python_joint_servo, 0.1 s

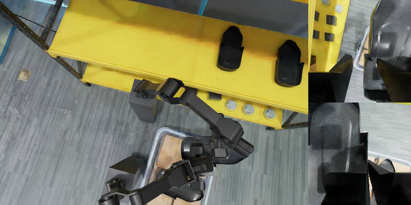R joints 33 98 60 -16 14 17, 379 -51 141, 61 12 -78, 20 -98 1, 1. L joints -24 118 109 -75 -6 -39, 391 96 181, 13 5 -99, 26 -97 -2, 47. Camera 127 -5 1003, -6 22 -97, 97 24 0
right.servo_j([0.575, 1.708, 1.047, -0.272, 0.236, 0.292])
right.gripper.move(0.001)
left.servo_j([-0.420, 2.066, 1.898, -1.301, -0.104, -0.676])
left.gripper.move(0.047)

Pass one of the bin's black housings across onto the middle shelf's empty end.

right.gripper.move(0.000)
left.servo_j([-0.417, 2.072, 1.875, -1.271, -0.105, -0.673])
